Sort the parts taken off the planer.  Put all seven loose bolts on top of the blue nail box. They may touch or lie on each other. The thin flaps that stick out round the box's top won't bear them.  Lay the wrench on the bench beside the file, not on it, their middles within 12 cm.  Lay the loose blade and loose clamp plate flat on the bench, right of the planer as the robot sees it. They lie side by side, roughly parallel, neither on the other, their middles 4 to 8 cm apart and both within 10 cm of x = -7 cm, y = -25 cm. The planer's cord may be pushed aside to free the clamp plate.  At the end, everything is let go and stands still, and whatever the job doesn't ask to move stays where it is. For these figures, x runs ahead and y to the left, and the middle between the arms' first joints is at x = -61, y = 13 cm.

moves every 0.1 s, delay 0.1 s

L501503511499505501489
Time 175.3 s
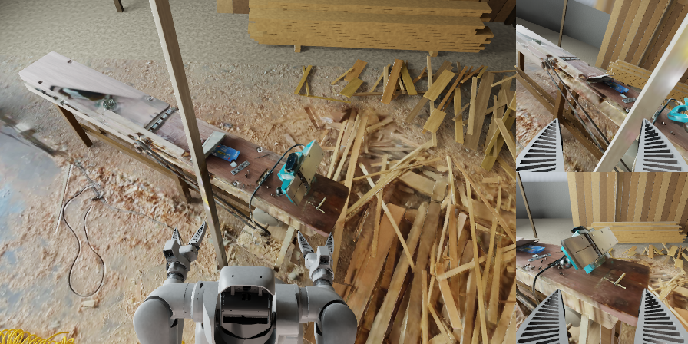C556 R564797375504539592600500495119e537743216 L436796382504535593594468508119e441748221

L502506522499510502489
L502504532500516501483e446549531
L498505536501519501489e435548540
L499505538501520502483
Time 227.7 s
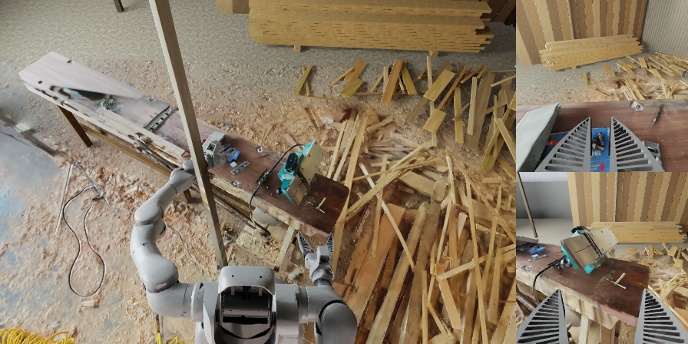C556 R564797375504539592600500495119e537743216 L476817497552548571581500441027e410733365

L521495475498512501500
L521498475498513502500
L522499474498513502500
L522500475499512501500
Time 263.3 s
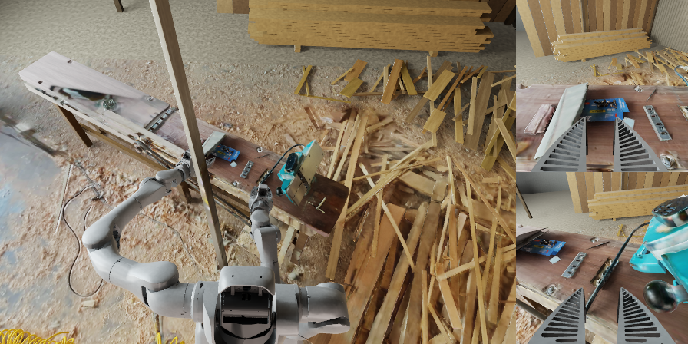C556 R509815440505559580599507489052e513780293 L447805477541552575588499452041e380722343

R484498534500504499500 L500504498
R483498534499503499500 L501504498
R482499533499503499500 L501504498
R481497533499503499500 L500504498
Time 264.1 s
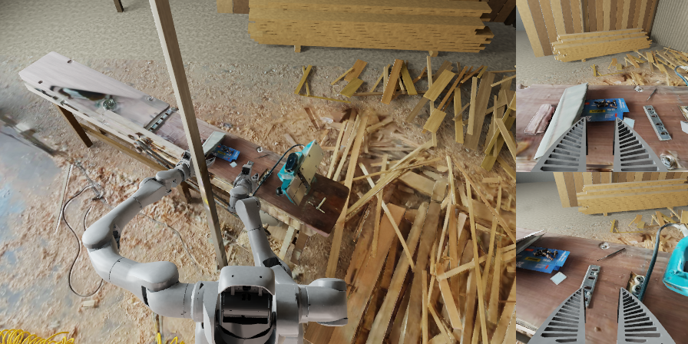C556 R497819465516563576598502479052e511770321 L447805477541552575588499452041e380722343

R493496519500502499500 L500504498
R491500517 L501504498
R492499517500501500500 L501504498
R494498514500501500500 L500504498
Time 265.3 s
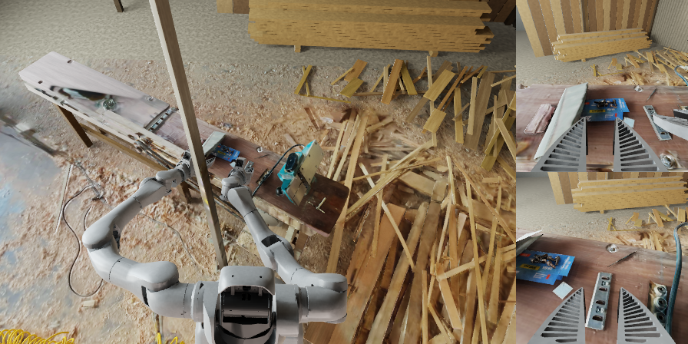C556 R493824474519564574597500476052e512762335 L447805477541552575588499452041e380722343

R499499502 L500504498
R499498501 L501503498
R499498501 L501503498
R499499501 L500504498
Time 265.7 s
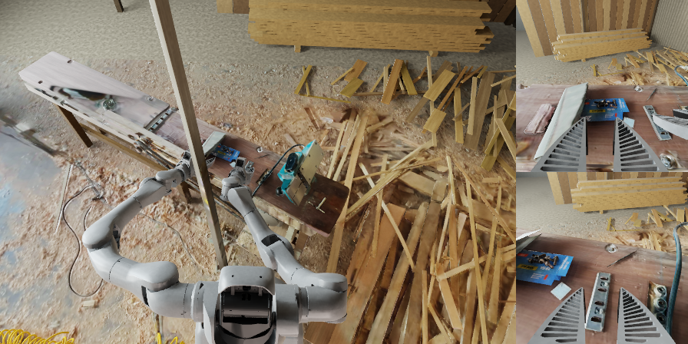C556 R493824475518564574597500476052e512762335 L447805477541552575588499452041e380722343

L500504498
L501503498
L501503498
L500504498
L500504498
L501503498
L501503498
L500503498
L500503498
L501503498
L501503498
L500503498
L500503498
L501503498
L501503498
L501503498
L500503498
L500504498
L500502499
L500502499
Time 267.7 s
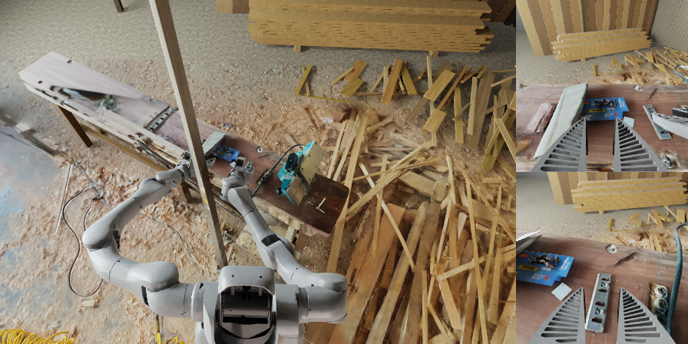C556 R493825475519564574597500476052e512760337 L447806476541552575588500452041e380723343

L500502499
R499506504499501498500 L500502499
R499511507499501497500 L500502499
R499508508
R500502506
R501503504500500499500
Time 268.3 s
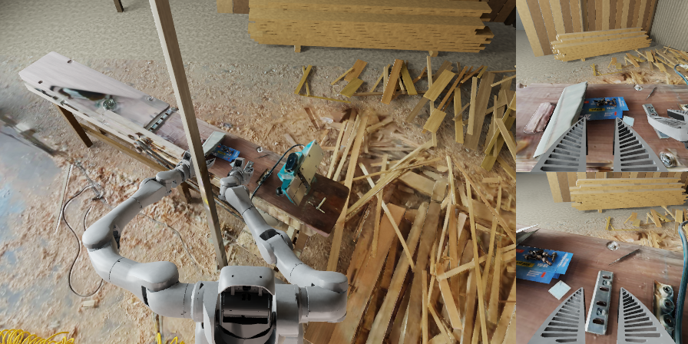C556 R492828477521564574597497475052e511756339 L447806476541552575588500452041e380723343

R500505503
R499505503
R499503503
R499502502
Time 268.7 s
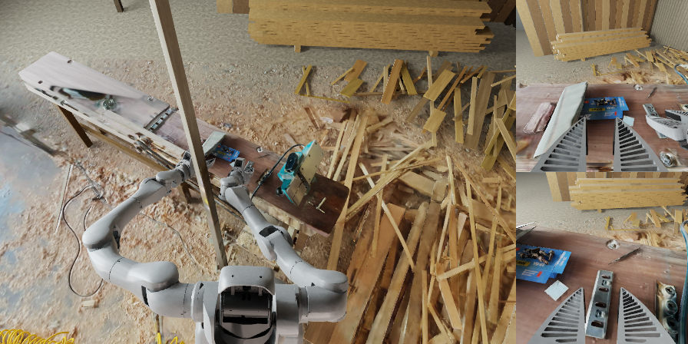C556 R493830478521565573597497475052e511754341 L447806476541552575588500452041e380723343

R499502501
R499502501
R499502501
R499502501e503498505
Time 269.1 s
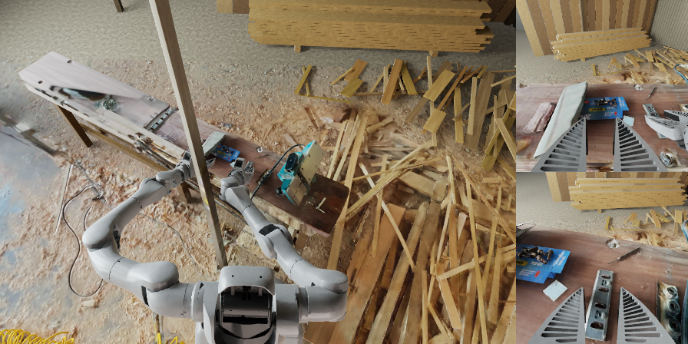C556 R493831479521564574597497475052e511753342 L447806476541552575588500452041e380723343

R499502500e503499504
R504501501
R503502500
R501502499
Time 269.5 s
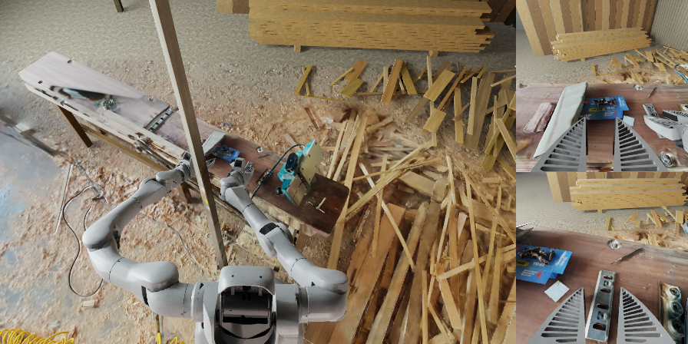C556 R493831479521564574597497475052e512753343 L447806476541552575588500452041e380723343

R501502499
R501502499
R501502499
R500502499
R500502499499500500460
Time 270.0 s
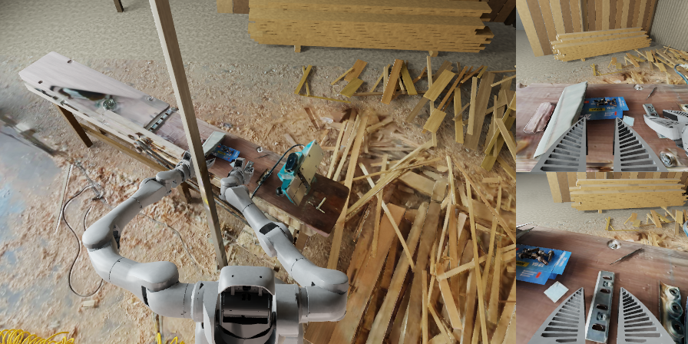C556 R493831479521564574597497475042e512753343 L447806476541552575588500452041e380723343

R500502498499500500460
R501501498500500500468
R501501498500501500473
R502504497499500499473e498498500
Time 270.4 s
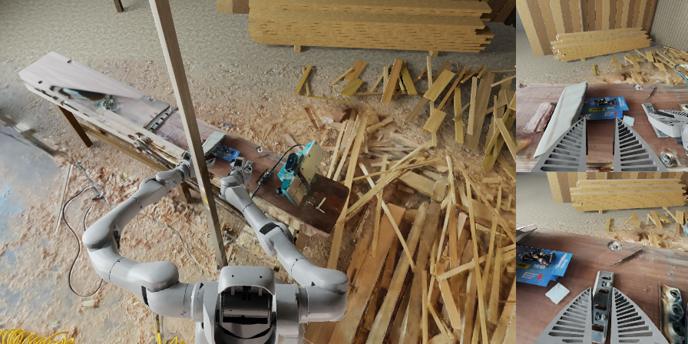C556 R493831479521564574597497475027e512752343 L447806476541552575588500452041e380723343

R500501499499500499473
R498502498
R498501498e501502500
R498501498e502504499
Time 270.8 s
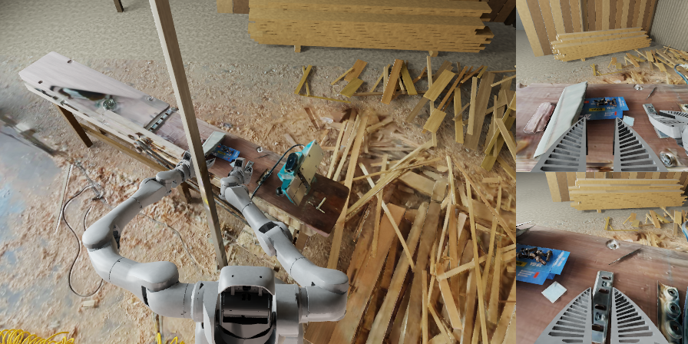C556 R492831479521564573597496475027e511751343 L447806476541552575588500452041e380723343

R502501500
R502501500
hold
hold
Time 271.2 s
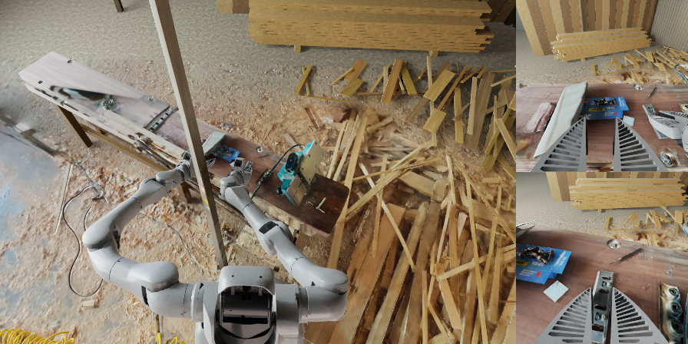C556 R493831479521564573597496475027e512753343 L447806476541552575588500452041e380723343

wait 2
R502491499
R503480498
R508475495501500500490
R514474493502500500490
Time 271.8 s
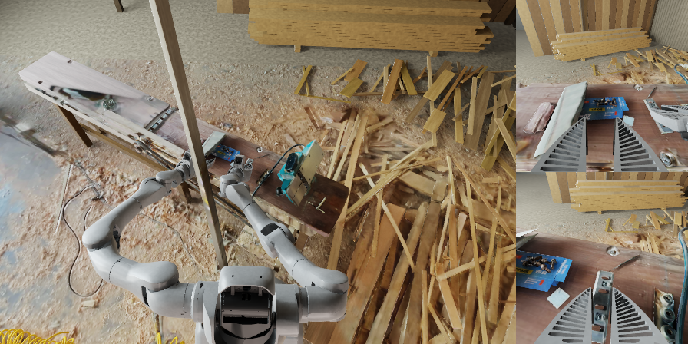C556 R494823479521563574597497475027e514757341 L447806476541552575588500452041e380723343

R521470490502499499490
R525467488502499499490
R530463487503500499490
R534461486503500499490
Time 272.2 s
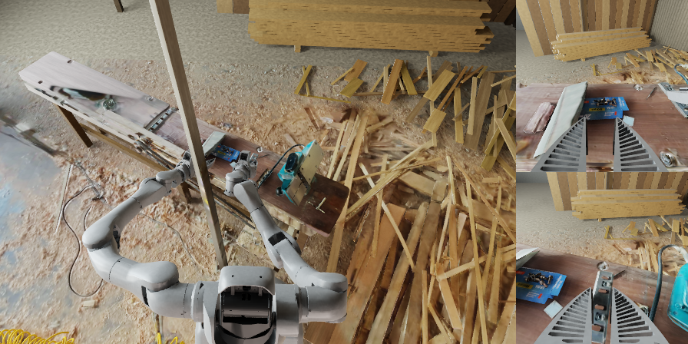C556 R503807476521560578597497476027e519767336 L447806476541552575588500452041e380723343

R534461484503499499490
R535461483504499499490
R539464482505500498490
R541467482504501498490e501510484
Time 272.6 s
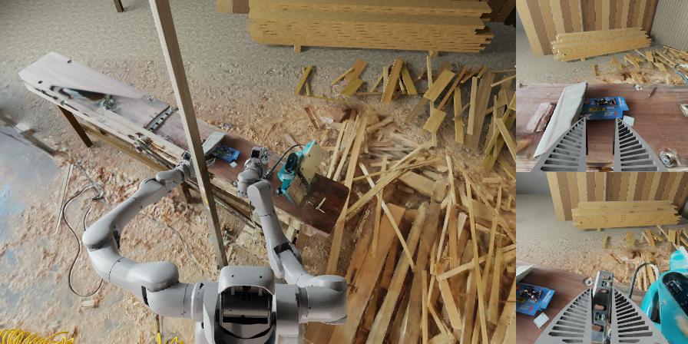C556 R515789469520554582597497478027e521772330 L447806476541552575588500452041e380723343

R538475483503501498490e499508485
R529481483503500499490
R529486483503501499490
R533489483503502499490
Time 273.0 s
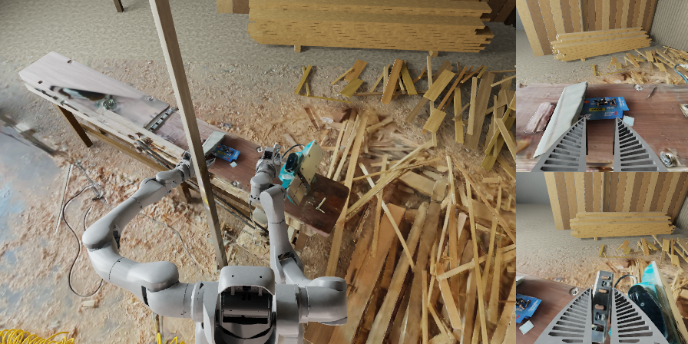C556 R528779463522549584597496477027e522776325 L447806476541552575588500452041e380723343

R532492482503501499490
R533494481503501499490e507512482
R535498481503501499490e507513479
R534501479503501500490
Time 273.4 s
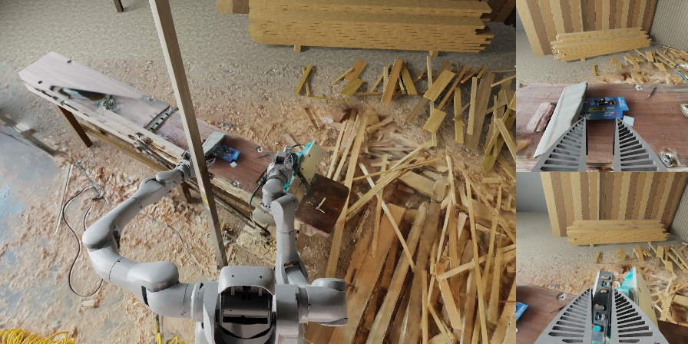C556 R540774456523544587597497476027e527781319 L447806476541552575588500452041e380723343

R535505479502502499490
R535509479502502498490
R533514480
R534516481501502499490
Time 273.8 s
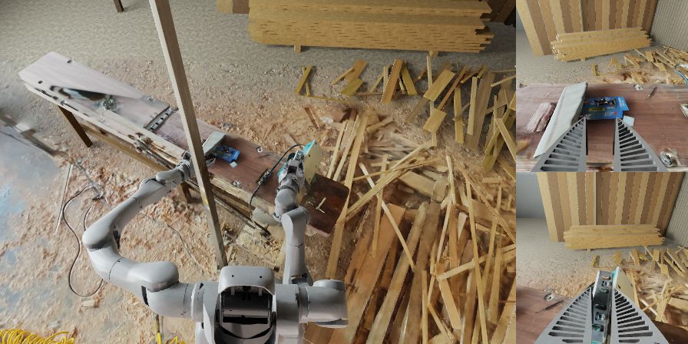C556 R552776448525540588597497475027e534786311 L447806476541552575588500452041e380723343

R532519482
R530522483501501500490
R529525484
R528527484
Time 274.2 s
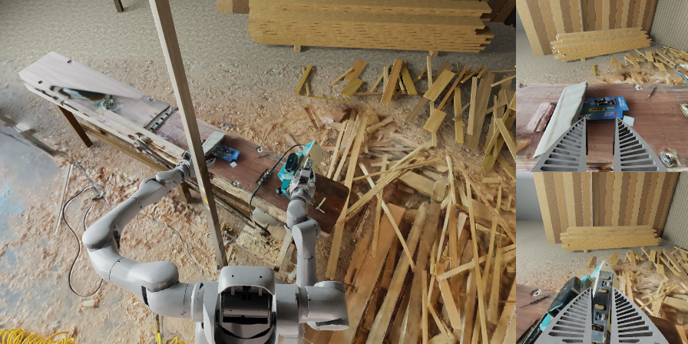C556 R563783442526538589596497473027e542790300 L447806476541552575588500452041e380723343

R527528485498501500490
R526528486497501500490
R526529487496501500490
R526530488496501500490
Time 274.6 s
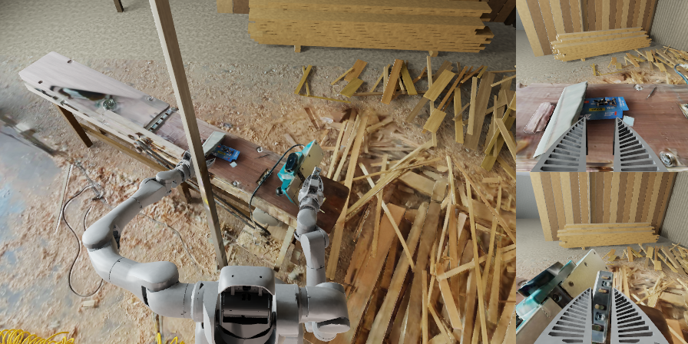C556 R573793437526541587596497473027e549792291 L447806476541552575588500452041e380723343

R526529489495501501490
R526529489494501501490
R527529490493501501490
R527530491493501501490
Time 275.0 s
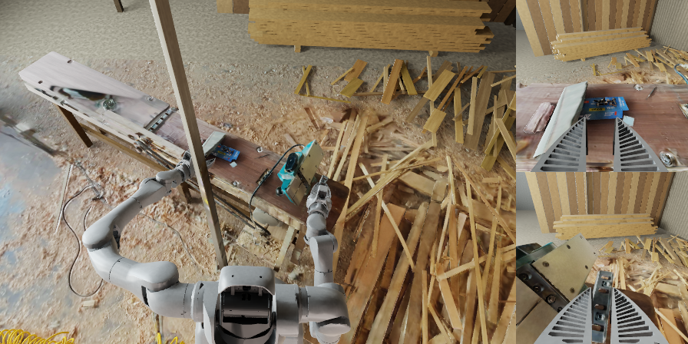C556 R583804434526548584596497472027e553792289 L447806476541552575588500452041e380723343

R527529492492501501490
R526529492491501501490e517499508
R526526494492501501490e519499511
R529523495493501501490
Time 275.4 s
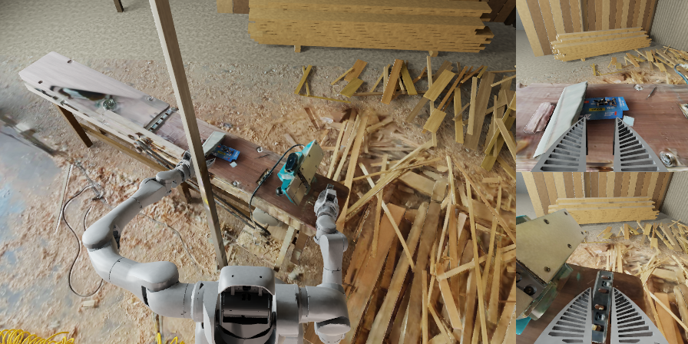C556 R592816430525557578596497472027e558792291 L447806476541552575588500452041e380723343

R518515497495501501490
R513513498496501500490
R512515498497501500490e514498501
R513516497497501500490e517498499
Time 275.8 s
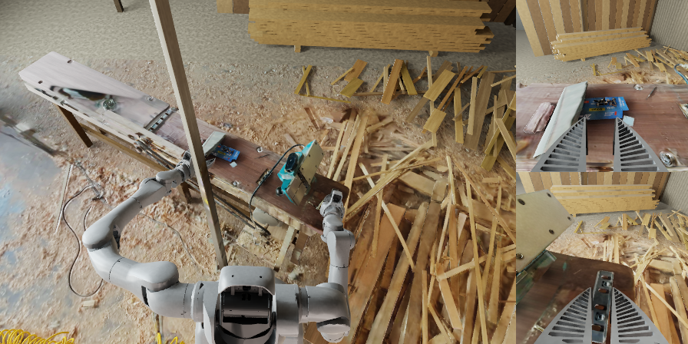C556 R597822430524562574596497471027e562792293 L447806476541552575588500452041e380723343

R514513497497501500490
R509512497
R505509499
R503507499
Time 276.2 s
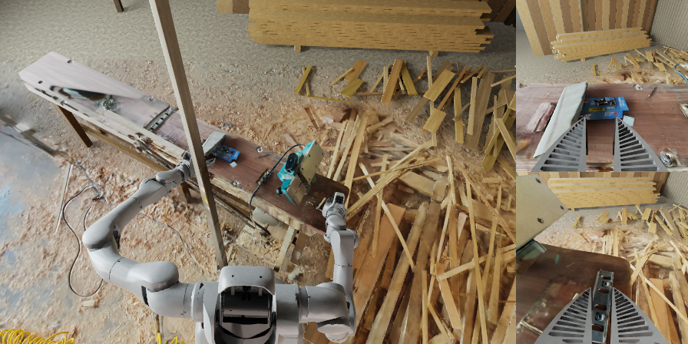C556 R600826429524564573596497471027e566791293 L447806476541552575588500452041e380723343

R503508497e511498493
R503508497e513498493
R505508497
R503508498
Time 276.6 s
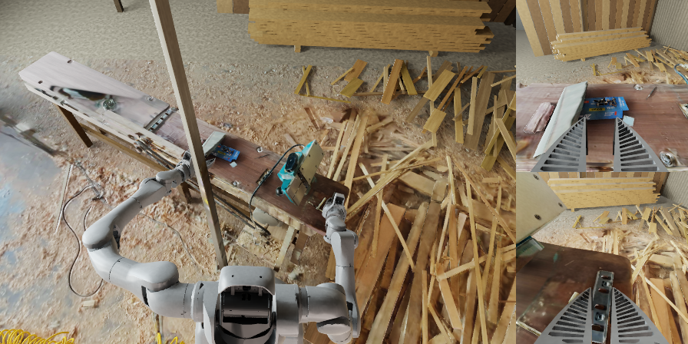C556 R600829429524564573596497471027e569790291 L447806476541552575588500452041e380723343

R501506498
R502504498
R502502498e505499498
R502502498e505499499
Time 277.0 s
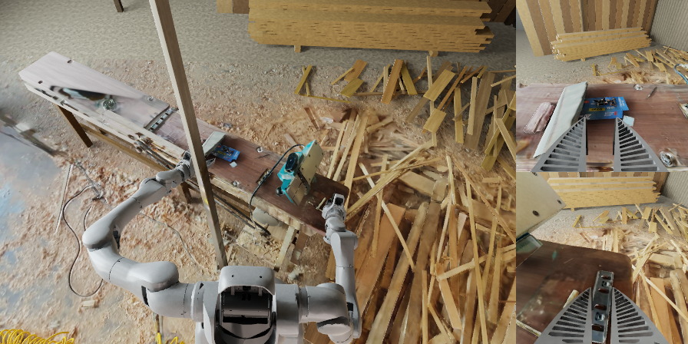C556 R600830429524564573596497471027e569790290 L447806476541552575588500452041e380723343

R502502498
R502502497
R502502497
R502501498
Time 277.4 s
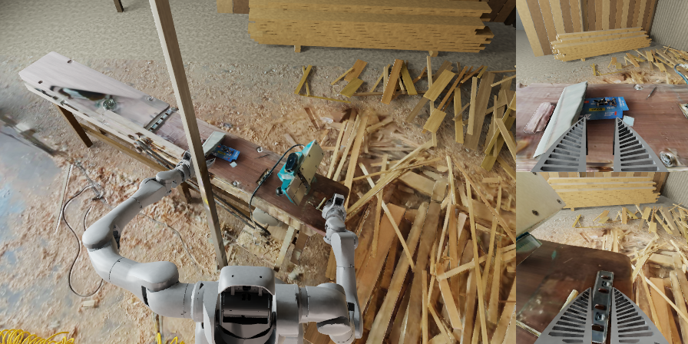C556 R600831429524564573596497471027e570790290 L447806476541552575588500452041e380723343

R501500499
R501501499
R501501498
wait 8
R501499500500500500516
R501499500500500500516
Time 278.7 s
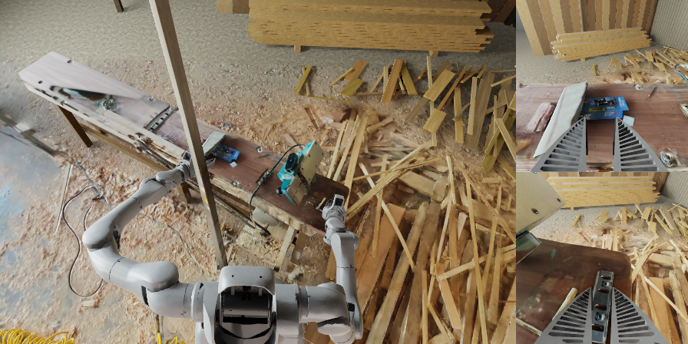C556 R600831429524564573596497471028e570790290 L447806476541552575588500452041e380723343

R501500500499500500515
hold
hold
hold
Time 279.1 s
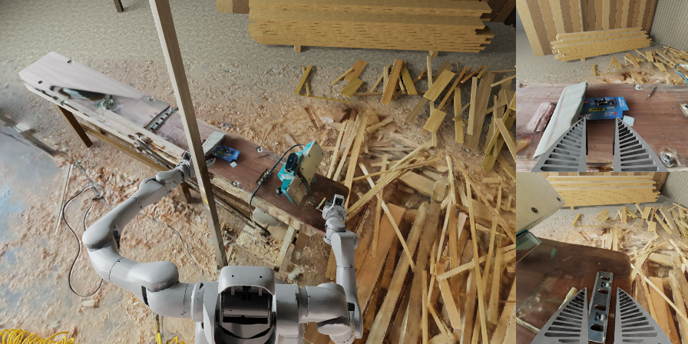C556 R601831428524565572596496471041e570790290 L447806476541552575588500452041e380723343

hold
R499487501
R498475500500501500500
R488472500500506501494
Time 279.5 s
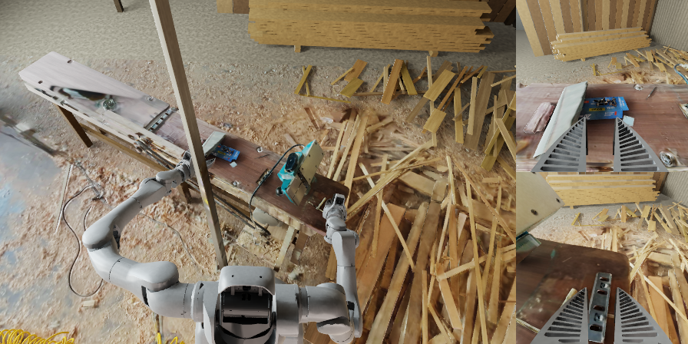C556 R601826428525565571595496470041e566790294 L447806476541552575588500452041e380723343

R478477498498510502494
R469486499498510504500e446501528
R468493501499509504500e450497520
R475497500499508503500
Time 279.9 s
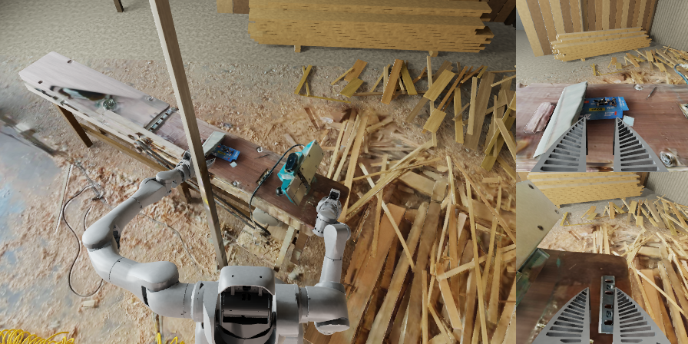C556 R592821427534569564589498455035e550791303 L447806476541552575588500452041e380723343

R482498500499505503500
R487501500499503502500
R490504499499503501500e476495502
R491504500e477495500
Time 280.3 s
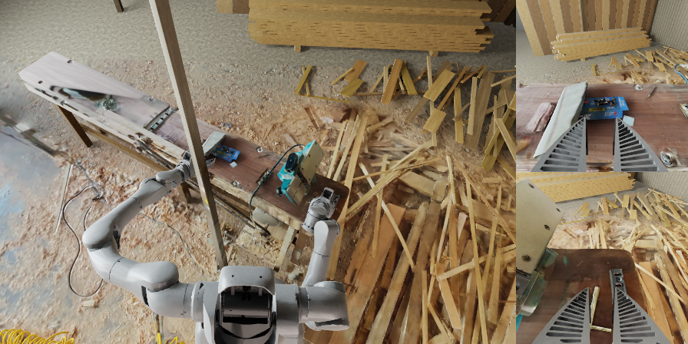C556 R588822426537570561586498450035e540789306 L447806476541552575588500452041e380723343

R488503501500501502500
R491503500
R493503500500502500500
R495504499
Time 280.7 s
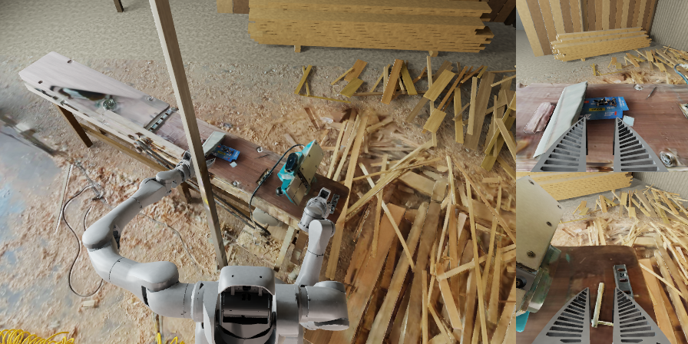C556 R585823426537570561586500448035e534788306 L447806476541552575588500452041e380723343

R494505498500502501500
R497504498e486496500
R498502499e488496501
R495501499
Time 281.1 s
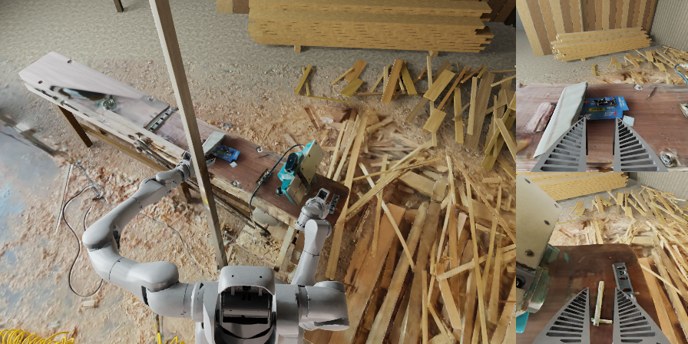C556 R584824426537571560585500447035e532787306 L447806476541552575588500452041e380723343

hold
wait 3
R501507500499500499491
R500513500499500499491
R499514501
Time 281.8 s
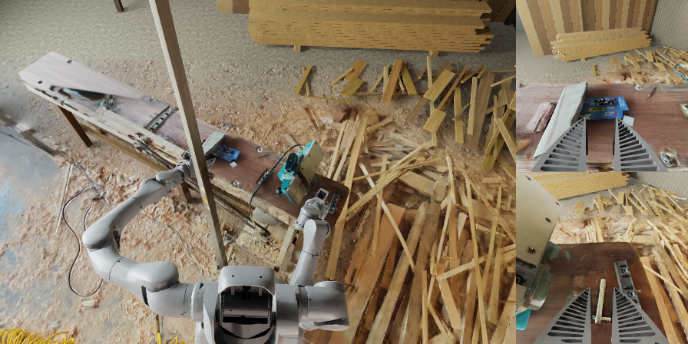C556 R584826426538571560585500447026e531787305 L447806476541552575588500452041e380723343

R500508500
R501506500
R500506501
R500507501
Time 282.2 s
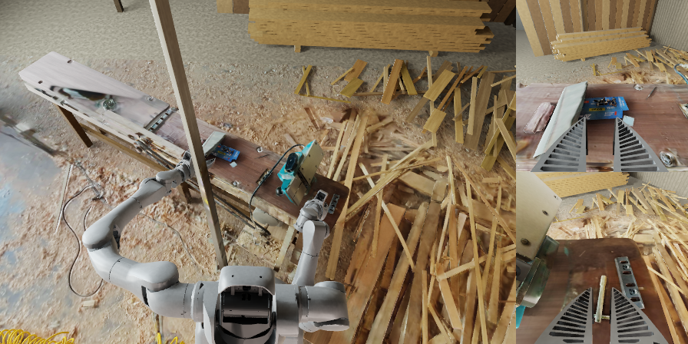C556 R584829426538571559585499447026e533788304 L447806476541552575588500452041e380723343

R500507502
R500505501
R500503501e496499499
R500502501e496499499
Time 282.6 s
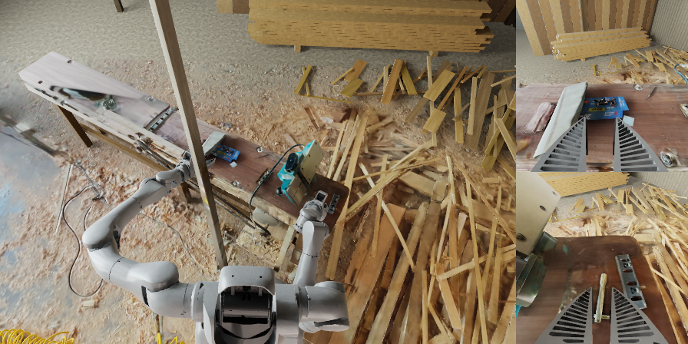C556 R585831427538571559585499447026e533788303 L447806476541552575588500452041e380723343

R498503501
R500503500
R500503501
R501503501
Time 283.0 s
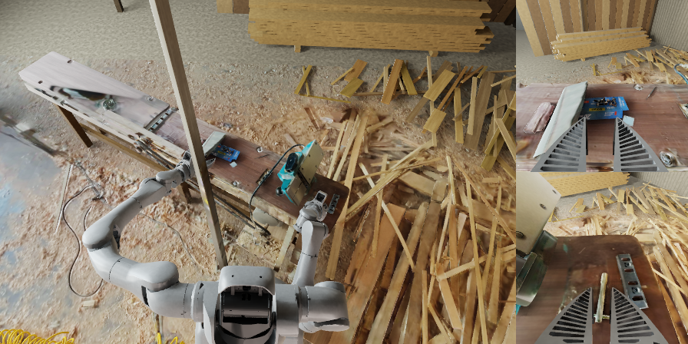C556 R584832427538571559585499447026e532788303 L447806476541552575588500452041e380723343

R501502500
hold
R501500500500500500473
R501500500500500500473
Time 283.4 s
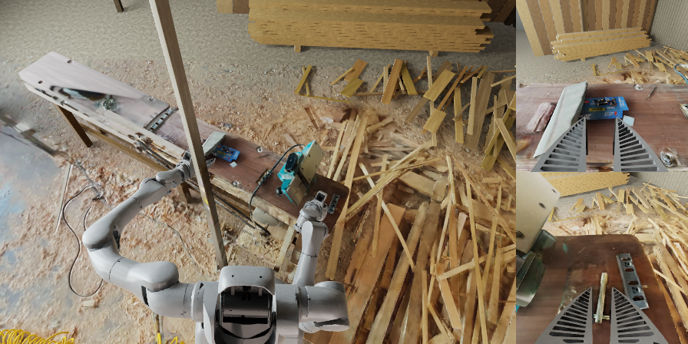C556 R584832427538571559585499447009e533788303 L447806476541552575588500452041e380723343

R501500500500500500491
R501500500500500500491
R501500500500500500491
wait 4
R500488500501499500491
R500476501501498500491
R502466503503495499491
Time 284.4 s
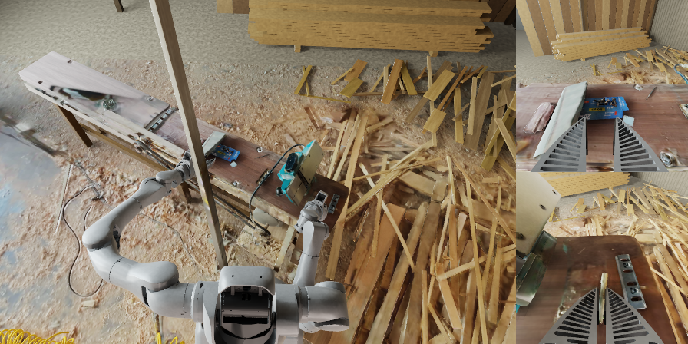C556 R585828426537571560585499448009e535788303 L447806476541552575588500452041e380723343

R502464504505491499491
R504466503506490498491
R510470500505490496491
R507468501506488497491
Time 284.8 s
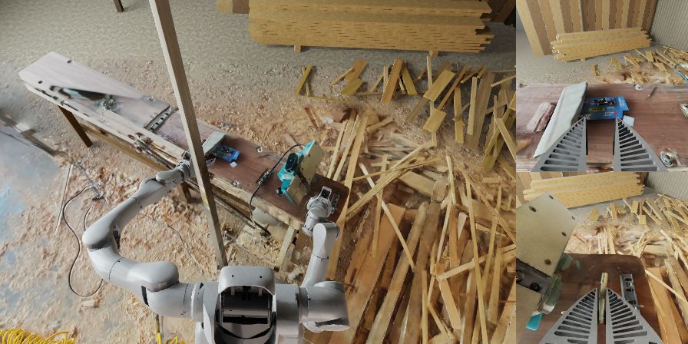C556 R584813429526565572593503463009e549790303 L447806476541552575588500452041e380723343

R507462502506486497491
R499458505506484497491
R497456507506483497491
R486455512504482499491
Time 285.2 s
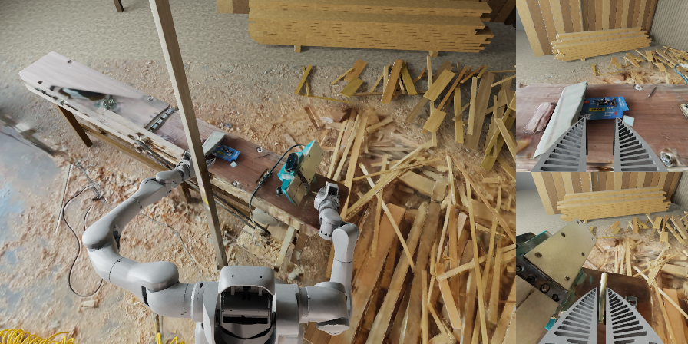C556 R583798431511558580599504483009e569788303 L447806476541552575588500452041e380723343

R479455516502482499491e560473524
R481460519502486499491e547472529
R480465520501489499491
R475473519500491500491
